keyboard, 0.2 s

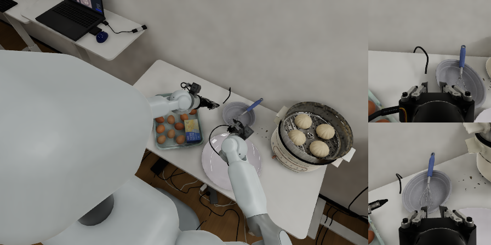R 272 966 526, 27 68 68, 72 33 -61, 28. L 177 971 673, 67 65 36, 67 -32 -67, 27. Camera 1071, 0 87 50, 100 0 0

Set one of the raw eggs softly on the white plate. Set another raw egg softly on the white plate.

R> a55 f1 s12 k5 q2 l2 x1 L> a36 r3 i3 e8 j3
